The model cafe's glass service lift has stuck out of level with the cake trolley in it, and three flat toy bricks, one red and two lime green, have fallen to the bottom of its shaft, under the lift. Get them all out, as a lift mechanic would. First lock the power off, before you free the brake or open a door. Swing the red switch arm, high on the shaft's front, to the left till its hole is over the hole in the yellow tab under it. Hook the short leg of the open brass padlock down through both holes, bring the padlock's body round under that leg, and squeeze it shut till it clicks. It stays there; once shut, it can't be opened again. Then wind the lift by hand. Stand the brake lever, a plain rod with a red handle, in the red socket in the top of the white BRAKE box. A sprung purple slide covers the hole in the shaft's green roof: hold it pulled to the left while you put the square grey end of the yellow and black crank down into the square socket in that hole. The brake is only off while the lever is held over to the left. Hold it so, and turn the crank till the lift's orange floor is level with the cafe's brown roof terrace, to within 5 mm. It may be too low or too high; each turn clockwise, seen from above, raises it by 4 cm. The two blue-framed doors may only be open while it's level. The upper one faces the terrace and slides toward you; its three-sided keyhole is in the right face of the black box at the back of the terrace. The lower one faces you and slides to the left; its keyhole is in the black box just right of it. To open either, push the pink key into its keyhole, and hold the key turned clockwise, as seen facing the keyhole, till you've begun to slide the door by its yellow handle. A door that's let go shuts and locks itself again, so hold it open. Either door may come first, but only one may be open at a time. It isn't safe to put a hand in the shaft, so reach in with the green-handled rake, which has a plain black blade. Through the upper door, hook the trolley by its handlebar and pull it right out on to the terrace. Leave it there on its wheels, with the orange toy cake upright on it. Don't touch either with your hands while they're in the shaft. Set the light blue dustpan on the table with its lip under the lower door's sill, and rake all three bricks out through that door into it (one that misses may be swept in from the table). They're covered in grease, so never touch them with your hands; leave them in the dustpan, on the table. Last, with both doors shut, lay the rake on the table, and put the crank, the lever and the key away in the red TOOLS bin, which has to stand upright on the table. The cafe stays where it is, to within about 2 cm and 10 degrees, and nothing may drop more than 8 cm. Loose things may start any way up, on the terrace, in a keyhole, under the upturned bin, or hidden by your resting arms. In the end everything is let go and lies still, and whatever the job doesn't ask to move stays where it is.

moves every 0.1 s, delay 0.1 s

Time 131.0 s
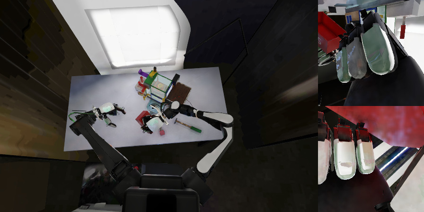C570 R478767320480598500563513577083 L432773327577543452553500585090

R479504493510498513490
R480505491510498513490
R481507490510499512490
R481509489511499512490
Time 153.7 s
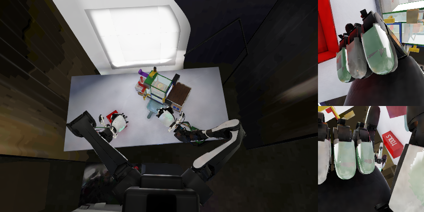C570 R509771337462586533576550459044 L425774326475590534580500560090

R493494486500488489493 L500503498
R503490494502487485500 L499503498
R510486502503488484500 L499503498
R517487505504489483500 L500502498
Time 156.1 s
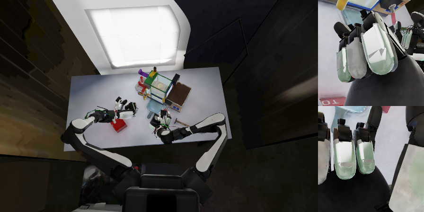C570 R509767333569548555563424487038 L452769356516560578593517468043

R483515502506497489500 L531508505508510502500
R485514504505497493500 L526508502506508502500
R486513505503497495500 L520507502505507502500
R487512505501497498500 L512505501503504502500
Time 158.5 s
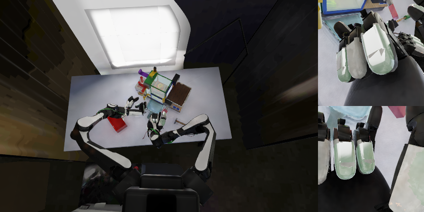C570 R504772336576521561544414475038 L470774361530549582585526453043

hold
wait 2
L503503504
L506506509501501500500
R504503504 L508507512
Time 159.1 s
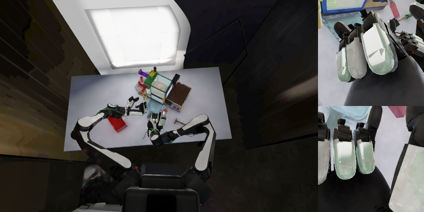C570 R504772336576521561544414475038 L470775362530549582584527453043

R508505507 L508507512
R509504506 L506504508
R510503507 L505503507
R508504507 L504503507
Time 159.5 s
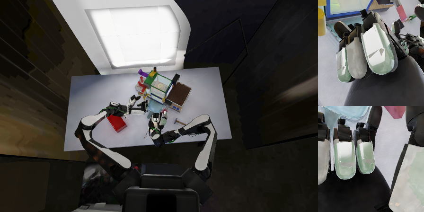C570 R506774337576522561544414476038 L473777365531549582584527453043

R508504507 L504503507
R507503505 L504503505
R504501503501501499461 L502501503500501499460
R502500502501500500461 L501500501500501499460
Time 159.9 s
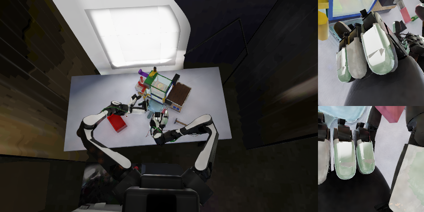C570 R508775339576521561544414475031 L474778367531548582584527453035

R500501501500500500478 L500500501500500500475
R500500500500500500491 L499500501500500500487
R499500500500500500491 L500500501500500500487
R499500500500500500491 L500500501500500500487
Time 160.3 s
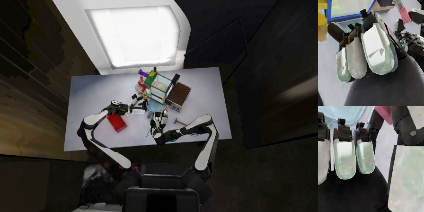C570 R509775339577521561544414475013 L474778367532549581584526452017

R501499502
R503498504
R504498505
R505498505
R504498503502500503491
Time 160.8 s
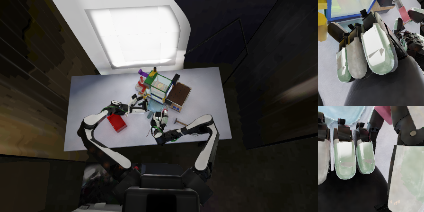C570 R509775339576521561544414475013 L474778367532549581584525452017

R504498503503501506491
R503499502505501510491
R503499502507500513491
R503500501509499514491
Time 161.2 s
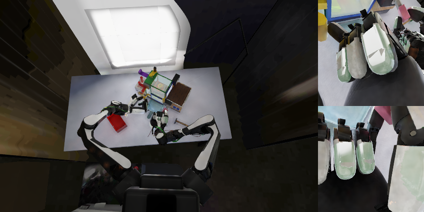C570 R509774340574527562554421471013 L474778367532549581584525452017

R505502500509500514491
R505502500508500514491
R505502500508500513491
R504502500508500513491
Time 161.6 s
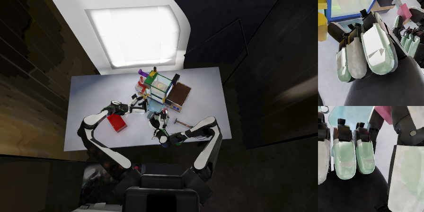C570 R509774340566535566570440462013 L474778367532549581584525452017

R504502499509500514491
R504502500509501513491
R505503500508501512491
R504503499506501510491
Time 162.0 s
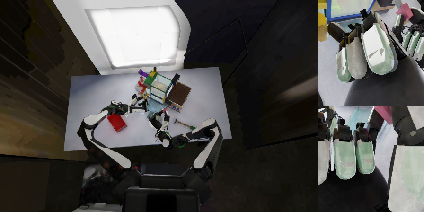C570 R509774340558540571581461456013 L474778367532549581584525452017

R504502499505501506491
R504501500503501503491
R503501500
R503501501
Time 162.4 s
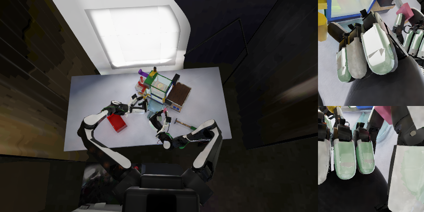C570 R509774340554540574584471455013 L474778367532549581584525452017

R503501501
R502500501
R502500501
R502500501
R502500501
R502500501
R502500501
R502500501
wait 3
L495500502
L490500505
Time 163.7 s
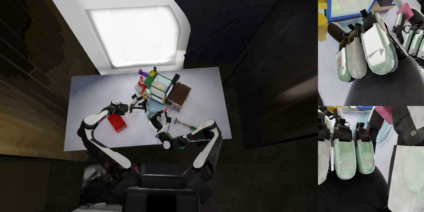C570 R509774340554540574584471454013 L474778367532549581584525451017

L486500507
L482500509
L479500510
L477500512501497502490
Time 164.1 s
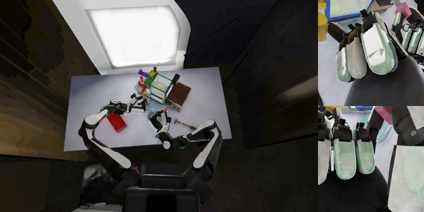C570 R509774340554540574584471454013 L473778368536549580583523449017

L472500515501497502490
L468500517501497503490
R501500500500500500535 L464499519501496503490
R501500500500500500535 L462499520501496503490
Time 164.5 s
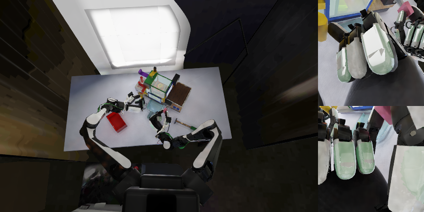C570 R509774340554540574584471454014 L468778371537549579582523447017

R500500500500500499526 L461500521502496503490
R495500498500498500516 L461500521502495503490
R493500497499497500510 L463500520502495503490
R492500496499497500508 L465500519501495504490
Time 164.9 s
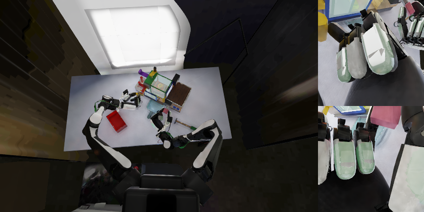C570 R512774341557539572582471451035 L460778375538548579582522447017

R489498492498497497506 L472500515501495504490
R486498488496497493506 L480500511502495504490
R483497485494497493505 L485500509502496503490
R481495485494496494505 L486500508501496503490
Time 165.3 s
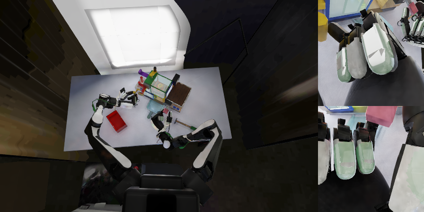C570 R513775340562536570578462451037 L456778378537549579582522447017

R481494486495496496505 L487500508502496503490
R482495487496496497505 L488500507502496503490
R484496490497496499505 L488500507501496503490
R484497490497496499505 L488500507501496503490
